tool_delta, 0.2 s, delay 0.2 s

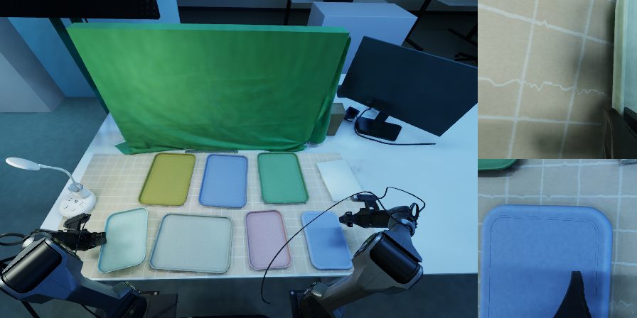R 464 783 324, -19 92 35, 98 18 5, 63. L -514 823 246, 23 93 28, 93 -30 23, 4. Camera 870, 2 78 63, 100 -2 0

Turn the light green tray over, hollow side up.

R500500500500500500499 L506474498497496511496
